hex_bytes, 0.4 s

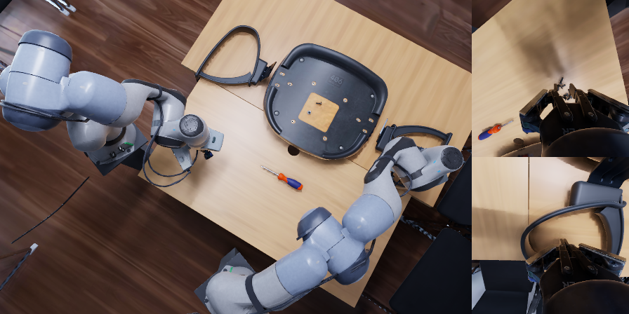R 680 1306 169, 11 99 8, 36 -12 92, 5. L -130 1288 235, 0 100 0, -51 0 86, 36. Camera 1347, 0 99 15, 100 0 0

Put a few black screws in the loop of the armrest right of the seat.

80B7F18808097F77FEADC8087FF936800800800981
